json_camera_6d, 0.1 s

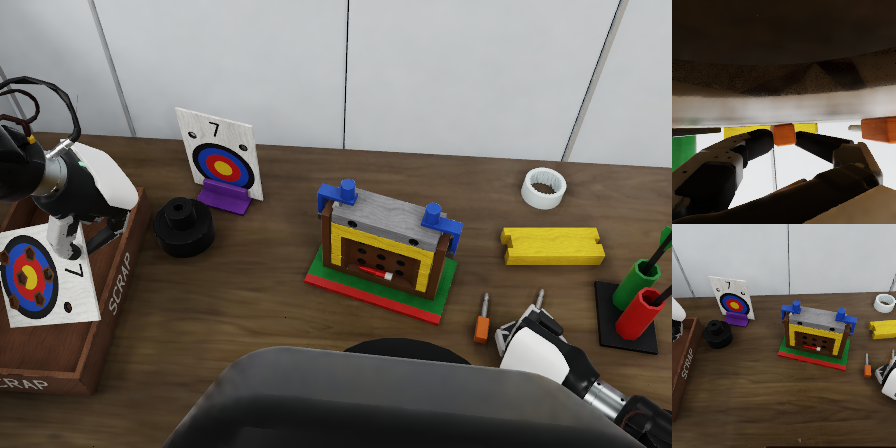R 287 148 897, 21 -42 88, -97 -23 12, 16, tips -5 125 180, -4 159 176, -14 122 115, -33 124 111, -52 128 109. L -314 36 754, -38 77 51, 56 -25 79, 4, tips 9 133 173, 7 155 171, 17 123 114, 36 124 110, 55 128 108. Camera 815, 0 -61 -79
{"right": {"position": [0.287, 0.148, 0.897], "rotation": [-0.152, 0.876, 0.457, -0.967, -0.228, 0.116], "gripper": 0.016, "thumb": [-0.005, 0.125, 0.180], "index": [-0.004, 0.159, 0.176], "middle": [-0.014, 0.122, 0.115], "ring": [-0.033, 0.124, 0.111], "little": [-0.052, 0.128, 0.109]}, "left": {"position": [-0.314, 0.036, 0.754], "rotation": [-0.737, -0.585, 0.339, 0.560, -0.248, 0.790], "gripper": 0.004, "thumb": [0.009, 0.133, 0.173], "index": [0.007, 0.155, 0.171], "middle": [0.017, 0.123, 0.114], "ring": [0.036, 0.124, 0.110], "little": [0.055, 0.128, 0.108]}}

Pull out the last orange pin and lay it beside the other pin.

{"right": {"position": [0.287, 0.148, 0.896], "rotation": [-0.150, 0.876, 0.458, -0.968, -0.225, 0.114], "gripper": 0.000, "thumb": [-0.005, 0.124, 0.180], "index": [-0.004, 0.159, 0.176], "middle": [-0.014, 0.122, 0.115], "ring": [-0.033, 0.124, 0.111], "little": [-0.052, 0.128, 0.109]}, "left": {"position": [-0.340, 0.045, 0.778], "rotation": [-0.684, -0.683, 0.256, 0.489, -0.170, 0.856], "gripper": 0.000, "thumb": [0.009, 0.133, 0.173], "index": [0.007, 0.154, 0.171], "middle": [0.017, 0.123, 0.114], "ring": [0.036, 0.124, 0.110], "little": [0.055, 0.128, 0.108]}}
